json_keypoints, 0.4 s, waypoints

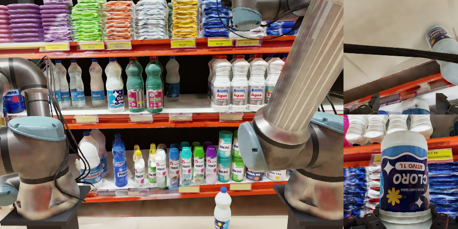R 431 -237 1028, 96 -20 -19, 20 98 0, 72. L 364 547 284, 56 -28 -78, 45 89 0, 87. Camera -562 -4 861, 97 4 -24, 3 -100 -3
{"right": {"points": [315.8, -213.6, 1050.3, 421.9, -282.6, 1027.7, 440.6, -192.2, 1027.8]}, "left": {"points": [296.2, 580.3, 377.4, 387.5, 594.9, 284.0, 339.5, 498.9, 283.8]}}

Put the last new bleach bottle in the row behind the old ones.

{"right": {"points": [315.8, -213.6, 1050.4, 425.9, -263.3, 1027.7, 436.6, -211.5, 1027.8]}, "left": {"points": [245.4, 651.1, 228.0, 352.7, 703.9, 173.4, 351.9, 596.7, 173.6]}}
